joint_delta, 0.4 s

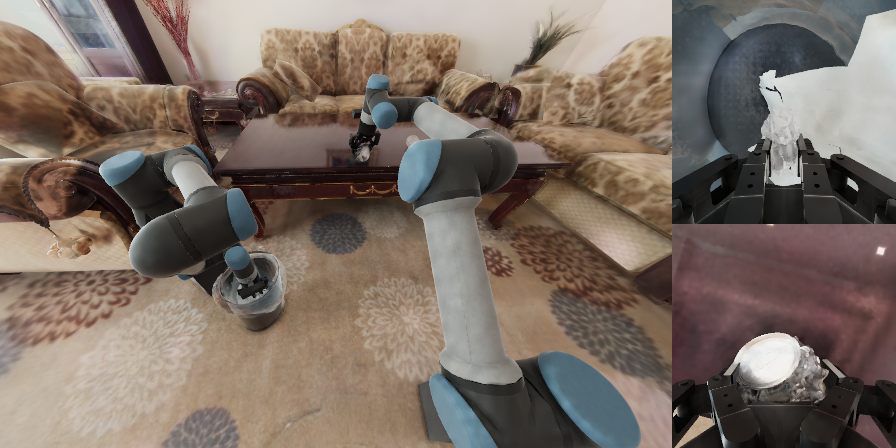R joints -170 -36 35 -104 -87 -10, 660 53 554, 19 19 -96, 71 -71 0, 65. L joints -287 -5 133 -217 -90 9, 18 263 91, 0 1 -100, -86 52 1, 18. Camera -204 -239 957, 64 31 -70, 45 -89 1

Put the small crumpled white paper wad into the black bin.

R502508497499499501520 L499505495500500499537
